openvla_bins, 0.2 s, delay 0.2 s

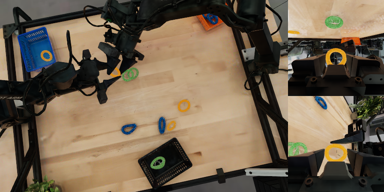R -99 -83 638, -44 82 37, -54 8 -84, 49. L -100 -85 640, 86 -30 40, -39 -91 15, 40. Camera 714, -1 -16 -99

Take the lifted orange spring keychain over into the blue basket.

130 127 127 128 128 127 214 128 128 128 128 128 128 0
